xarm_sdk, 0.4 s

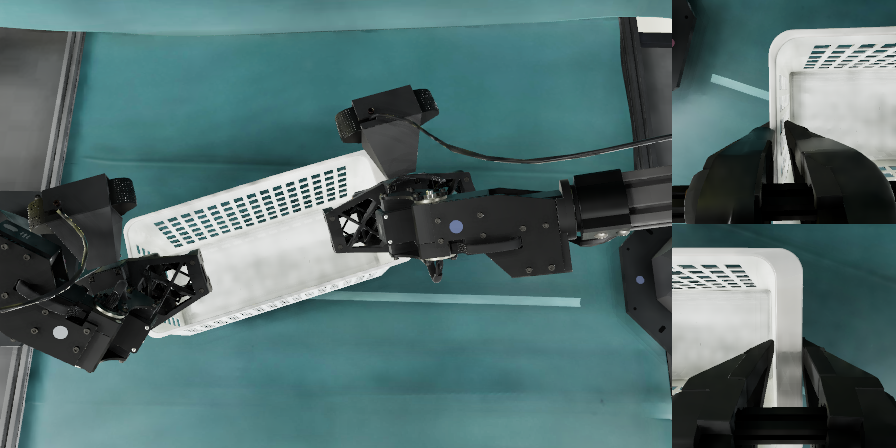R 56 -42 159, 40 14 -91, 32 -95 -1, 18. L -35 229 154, 40 14 -90, 32 -95 0, 4. Camera -164 5 810, 29 2 -96, 2 -100 -1
right.set_servo_cartesian([55.7, -42.4, 158.6, -179.7, -24.9, 18.2])
right.set_gripper_position(225)
left.set_servo_cartesian([-34.9, 228.7, 154.1, -179.9, -25.2, 18.4])
left.set_gripper_position(52)

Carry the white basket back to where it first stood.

right.set_servo_cartesian([8.7, -42.0, 123.7, -179.9, -24.6, 17.8])
right.set_gripper_position(0)
left.set_servo_cartesian([-80.9, 229.4, 121.4, -179.8, -24.9, 18.6])
left.set_gripper_position(0)
